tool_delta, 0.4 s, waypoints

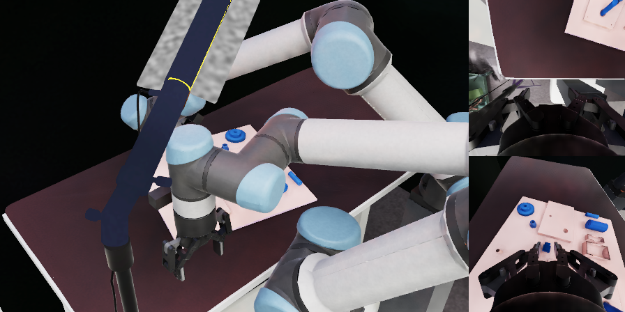R -75 873 1126, 57 75 34, 63 -12 -77, 31. L -71 775 667, 1 100 0, 75 -1 66, 85. Camera 925, 0 61 79, 100 1 0

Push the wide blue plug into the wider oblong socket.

R496499505489516530499 L500500500
